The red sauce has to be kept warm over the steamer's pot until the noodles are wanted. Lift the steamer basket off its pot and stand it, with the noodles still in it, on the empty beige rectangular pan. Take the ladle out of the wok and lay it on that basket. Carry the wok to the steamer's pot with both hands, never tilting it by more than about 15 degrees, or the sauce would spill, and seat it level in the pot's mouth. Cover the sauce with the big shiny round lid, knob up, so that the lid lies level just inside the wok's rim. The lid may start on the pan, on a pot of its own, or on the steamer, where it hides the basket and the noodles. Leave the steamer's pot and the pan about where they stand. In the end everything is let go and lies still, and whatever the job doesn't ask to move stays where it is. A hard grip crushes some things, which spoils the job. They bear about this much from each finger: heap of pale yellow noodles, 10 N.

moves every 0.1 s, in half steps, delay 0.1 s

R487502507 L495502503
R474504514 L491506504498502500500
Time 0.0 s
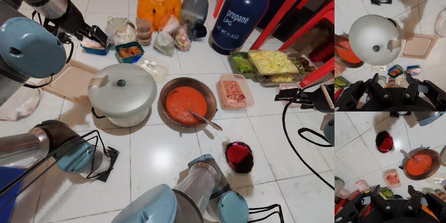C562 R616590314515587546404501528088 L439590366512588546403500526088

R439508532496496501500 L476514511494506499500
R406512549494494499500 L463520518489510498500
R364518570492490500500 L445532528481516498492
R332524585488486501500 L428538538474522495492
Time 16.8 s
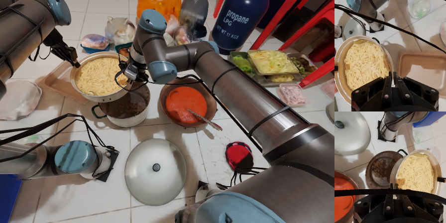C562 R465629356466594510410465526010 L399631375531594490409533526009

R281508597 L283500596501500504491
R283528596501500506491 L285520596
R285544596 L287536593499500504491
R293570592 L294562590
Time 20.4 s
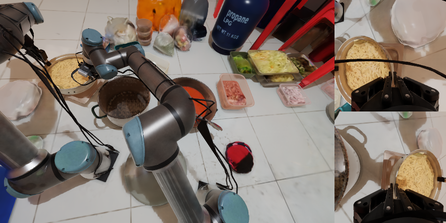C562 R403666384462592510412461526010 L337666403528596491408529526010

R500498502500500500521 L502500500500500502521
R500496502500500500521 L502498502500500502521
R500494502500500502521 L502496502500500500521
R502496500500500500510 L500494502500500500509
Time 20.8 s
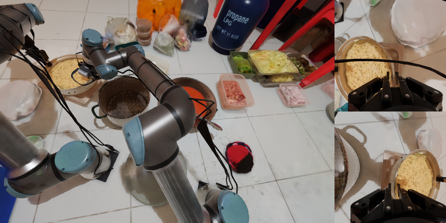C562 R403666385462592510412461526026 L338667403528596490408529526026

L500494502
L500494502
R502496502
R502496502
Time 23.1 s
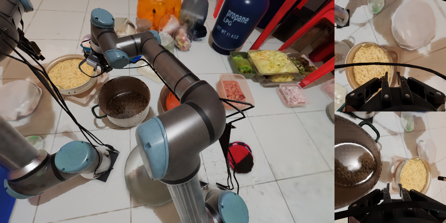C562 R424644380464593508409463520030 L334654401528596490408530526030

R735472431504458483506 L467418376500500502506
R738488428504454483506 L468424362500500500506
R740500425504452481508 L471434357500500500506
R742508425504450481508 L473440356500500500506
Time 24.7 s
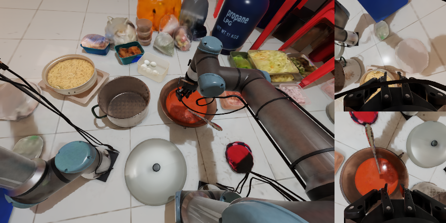C562 R539647346494600499417494445043 L326634362528596491408529526036

R674544442502472489500
R639550453502478491500
R593552467501486494500
R557550479499492496500
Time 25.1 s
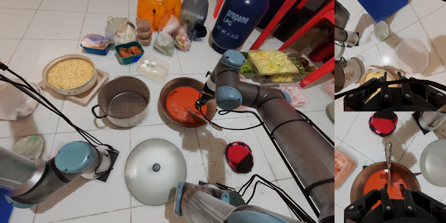C562 R562652339498600500424499435043 L325634361528596491408529526036

R530538487
R515526493
R507518494
R503512497
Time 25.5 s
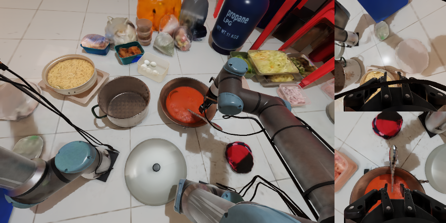C562 R567656337500600500426500433043 L325634361528596490408529526036

R502506498
hold
hold
hold
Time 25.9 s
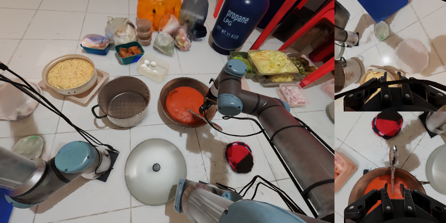C562 R567658337500600499426499433043 L325633361528596491408529526036

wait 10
R498514500
R500526502
R499560504500502500494
R501592506500502500494
R501604504500502500493
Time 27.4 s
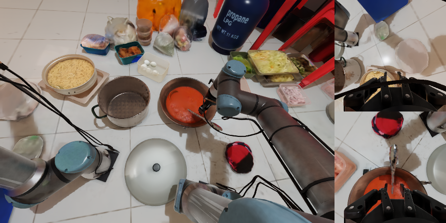C562 R567659337500600500426500433043 L325633362528596491408529526036

R501608504
R500592500
R500576500
R500552498
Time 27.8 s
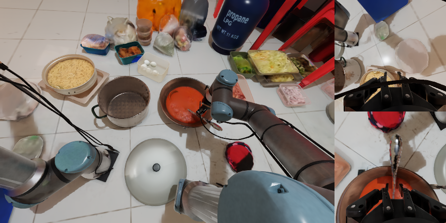C562 R567671338500600500426500433037 L325633362528596491408529526036

R500534498
R500520498500500500491
R500514498500500500491
R500508498500500500464
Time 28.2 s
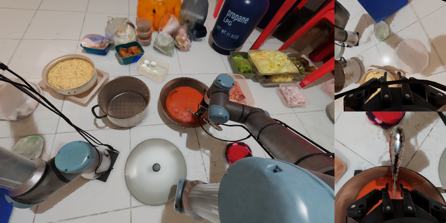C562 R567677338500600500425500433036 L325633362528596491408529526036

R500502498500500500464
R500498498500500500473
R500496500500500500474
R500496500500500500486
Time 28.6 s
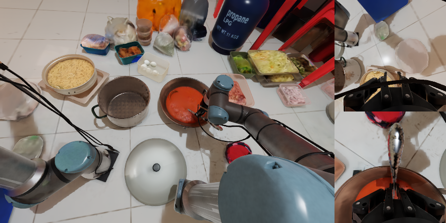C562 R567678338500600500425500433015 L325633362528596491408529526036

R500496500500500500486
R500496500500500500486
hold
hold
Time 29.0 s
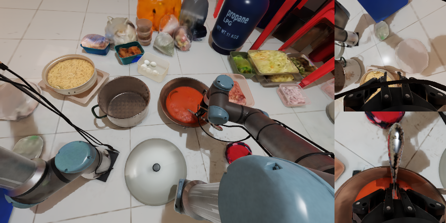C562 R567678337500600500425500433015 L325633362528596491408529526036

hold
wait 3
R500490500
R500478500
R500446500
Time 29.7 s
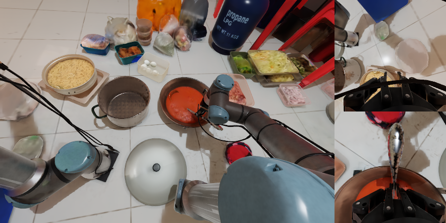C562 R567677338500600500425500433015 L325633362528596491408529526036

R500416500
R488390503
R477374507
R437364520500502502490
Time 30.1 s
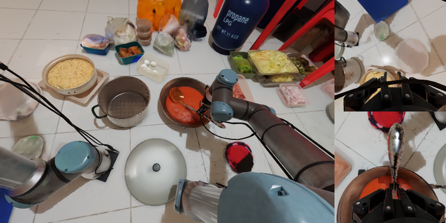C562 R567668338500600500425500433015 L325633362528596491408529526036

R402360531503502503490
R360366545505502505490
R331374553505502505490
R308390558508502507490
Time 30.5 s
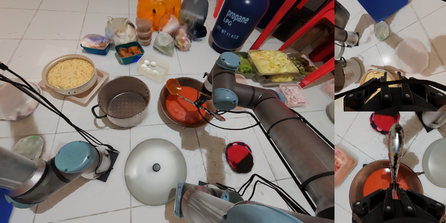C562 R557652342499600502425500434015 L325633362528596491408529526036

R294406559506502507490
R281424558508504507490
R275440557508504507490
R270456552508504509490
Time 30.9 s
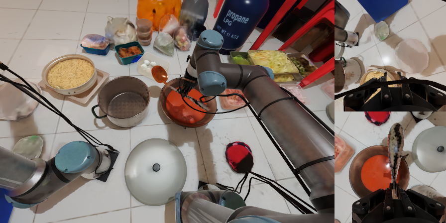C562 R533639349496600505424500435015 L325633362528596491408529526036

R265470549508504509490
R262486545508504509490
R259496542510504508490
R259508538510504508490
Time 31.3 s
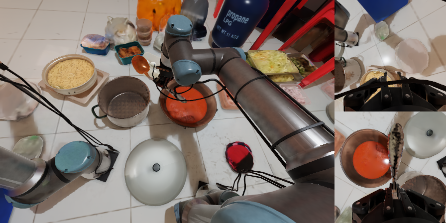C562 R505635356493599508423500436015 L325633362528596491408529526036

R260518536510504508490
R260526534510504508490
R261532531510504508490
R261534529510504508490
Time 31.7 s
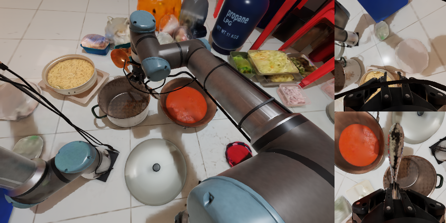C562 R476636361490599513422500437015 L325633362528596491408529526036

R260538527510504508490
R260538527510502508490
R260540527508502509490
R260540527508502507490
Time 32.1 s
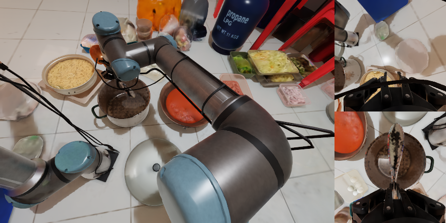C562 R451639364487598517421500438015 L325633362528596491408529526036

R260540527508502507490
R266542526507502505490
R271544527507504505490
R291546525505502505490
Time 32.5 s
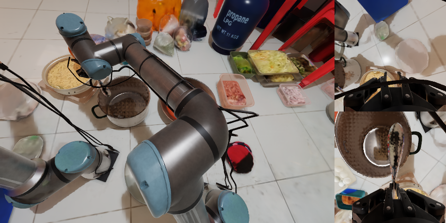C562 R418644369484596521421500439015 L325633362528596491408529526036

R309548523505502505490
R348550517
R380552512
R422552507
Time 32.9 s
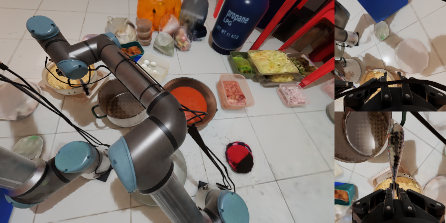C562 R395649372482596523420500440015 L325633362528596491408529526036

R454548504
R476538501
R488528501
R494518501
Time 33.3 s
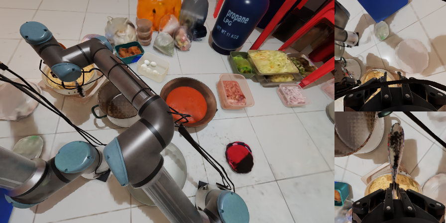C562 R387654372482595524420500440015 L325633362528596491408529526036

R498512500
R498508500
R500506500
R500506500
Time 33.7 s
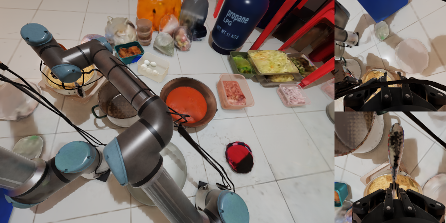C562 R387655372482595524420500440015 L325633362528596491408529526036

R500504500
hold
hold
hold
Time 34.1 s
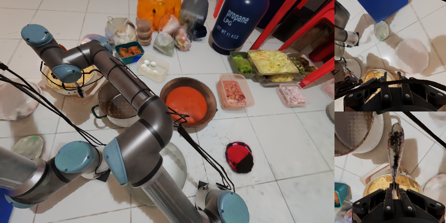C562 R387655372482595524420500440015 L325633362528596491408529526036

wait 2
R500510500
R500522500
R500534500
R502542500
R502542500
R502538500
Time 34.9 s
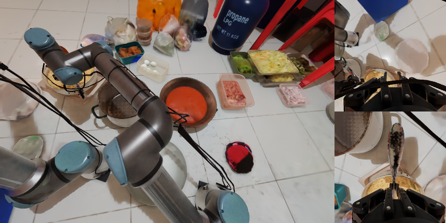C562 R387659372482595524420500440015 L325633362528596491408529526036

R500528500
R500518500
R500510500
R500506500
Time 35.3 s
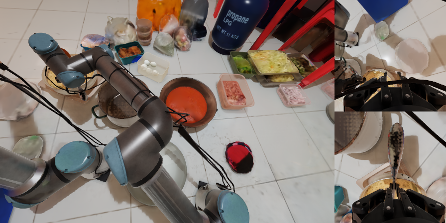C562 R387663372482595524420500440015 L325633362528596491408529526036

R502504500500500500520
R502502500500500500520
R502502500500500500520
R500498500500500500520
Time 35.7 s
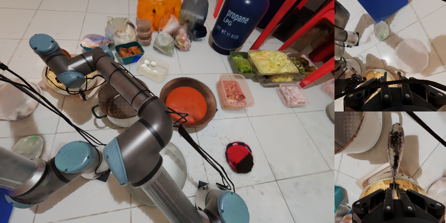C562 R387663372482595524420500440020 L325633362528596491408529526036

R500496500500500500510
R500494500
R500494500
R500496500
R500496500
hold
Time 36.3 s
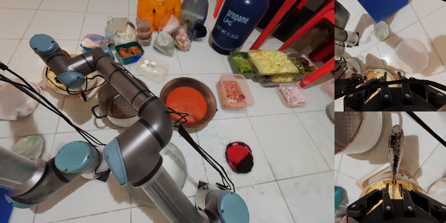C562 R387664372482596524420500440035 L325633362528596491408529526036

hold
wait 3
R503488497 L513500501
R505474493 L523502503
R515448486 L551502509
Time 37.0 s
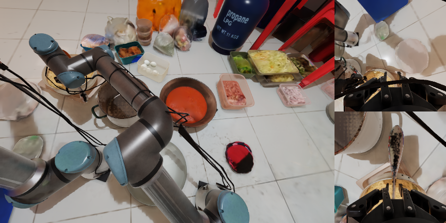C562 R387662372482595524420500440035 L326634362528596490408529526036

R526428478500502500500 L577502516500502500500
R567420469498506502500 L616504524500504498500
R606420463497512505500 L648506529499504496500
R657432460496518509500 L673508534499506496500
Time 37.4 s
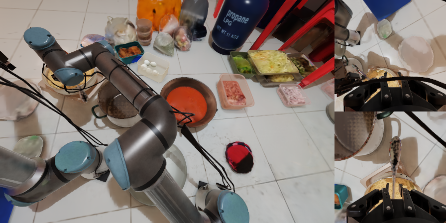C562 R390655370482595524420500441035 L334634363528596490408530527036

R693444456492524512500 L690508538499506494500
R719458453493526514500 L701508538499508494500
R735470451491530516500 L705508539498508492500
R743480451491532516500 L707508541496510493500
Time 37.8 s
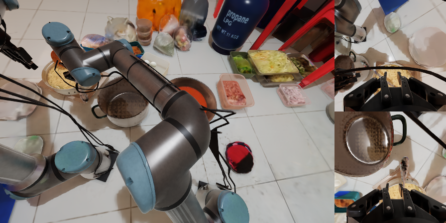C562 R411647365480595523415495448035 L356635368530595489410532529036

R745488451489534517500 L709508541496510493500
R747492450490536519500 L709508541496510493500
R747496450488538519500 L709508541496510493500
R748500452488540521500 L709506541498510492500
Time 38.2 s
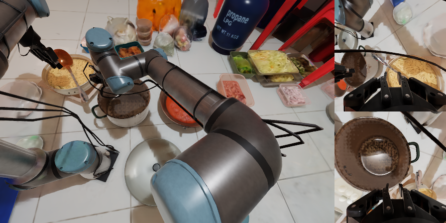C562 R437644361477595523410488459035 L378636373532594486412535532036

R748502452487542523500 L709506541498510490500
R746506453487544523500 L711506540498510490500
R745508451487546523500 L711506538496512491500
R743512451487548523500 L711508538496512491500
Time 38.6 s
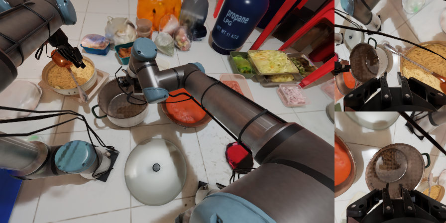C562 R471644355471593522406476478035 L407637379535592483415538536036

R743514451487548525500 L711510538496512491500
R743518451485548526500 L711512538496512491500
R743520451485548526500 L710516536496512491500
R741524452487546523500 L710518536496512491500
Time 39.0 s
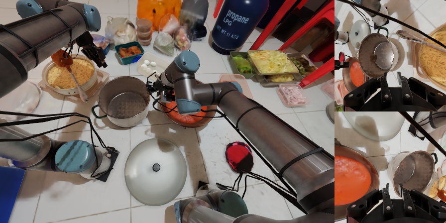C562 R501645349466591523406466498035 L432638384537591480418542539036

R741528452487544523500 L710522534496510491500
R741530452489542523500 L710524534496510491500
R741534452489540523500 L710528532496510491500
R739536452488538521500 L709534530496510491500
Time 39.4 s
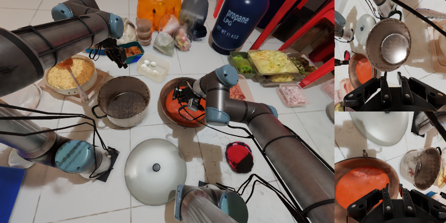C562 R530647344462589525411457518035 L457641388540589477422546542036

R739538452488538521500 L708540526496510491500
R737542453490536519500 L705552521496510493500
R737544453490534519500 L704562515496510493500
R722548456491530516500 L688576506498510492500
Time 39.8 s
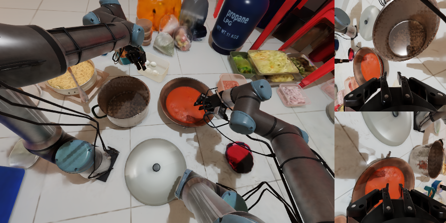C562 R560652339459587527419452533035 L482646391542587474425549545036

R706550459493528516500 L671586498498510492500
R667552468493522514500 L637588489499508494500
R632552477494518511500 L608586481499506494500
R586548490495512507500 L573572480
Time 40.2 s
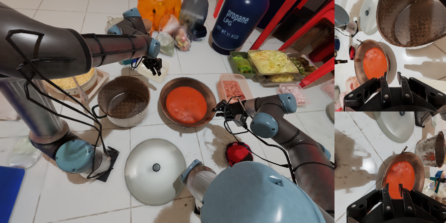C562 R583657335457586529426448543035 L501654392543586471428552547036

R547544498497508505500 L549558481
R523532501 L530538487
R509524502 L517524492
R502514502 L509512496
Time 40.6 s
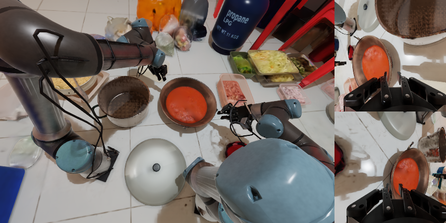C562 R593662334456585530430447547035 L510663390544585470430553548036

R500510500 L503506497
R500506500 L502504498
R500504500
hold
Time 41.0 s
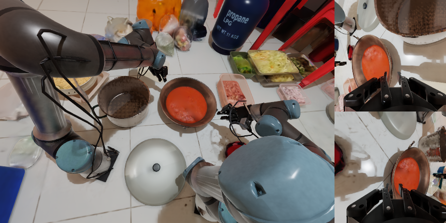C562 R593663334456585530430447548035 L511664389544585470430553548036

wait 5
R495508503 L505506497
R489516506 L511514494
R476534513 L523532485500500500494
R465550520 L534548478500500500494
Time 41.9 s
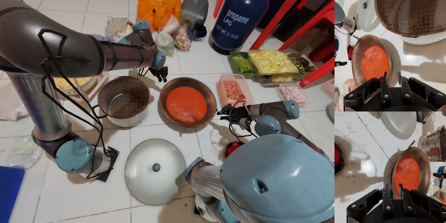C562 R593664334456585530430447548035 L511665389544585470430553548036

R463556520 L536554476500500500494
R465554520 L534554476
R471546517 L527546482
R477540515 L521540485
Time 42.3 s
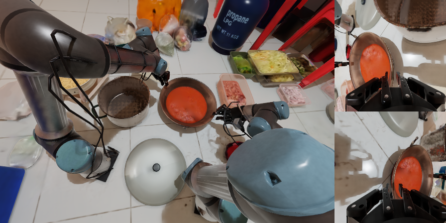C562 R589671336456585530430447548035 L515671386544585470430553548030

R484528510502500500492 L514528491
R489518506502500500492 L509520494
R493512504500500500489 L505512497500500500493
R495506503 L503508497500500500493
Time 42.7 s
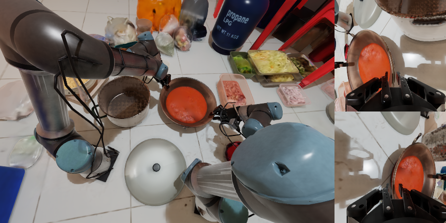C562 R587675338456585530430447548031 L517675385544585470430553548030

R496504501500500500493 L502504498500500500490
R498502500500500500494 L502504500500500500490
R500502500500500500476 L502502500500500500476
R500500500500500500477 L500500500500500500477
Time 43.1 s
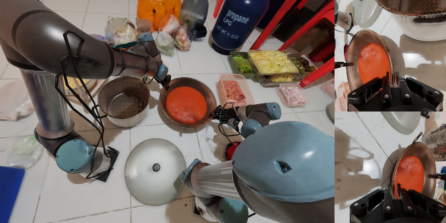C562 R586675338456585530430447548024 L517675385544585470430553548023

R500498500500500500480 L500500500500500500480
R500498500500500500481 L500498500500500500481
R498496502500500500492 L502496500500500500490
R498496502500500500492 L502496500500500500490
